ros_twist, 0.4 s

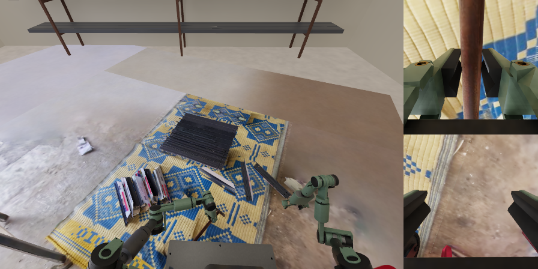R 414 -457 309, 1 0 -100, -2 -100 0, 75. L 407 35 71, -10 -12 -99, -63 -76 16, 20. Camera -43 76 1418, 70 3 -72, 4 -100 -1

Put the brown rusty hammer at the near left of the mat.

right_twist: {linear: {x: 0.000, y: 0.000, z: 0.000}, angular: {x: 0.00, y: 0.00, z: 0.00}}
right_gripper: {position: 0.075}
left_twist: {linear: {x: -0.049, y: 0.027, z: 0.028}, angular: {x: -0.33, y: 0.13, z: 0.14}}
left_gripper: {position: 0.000}
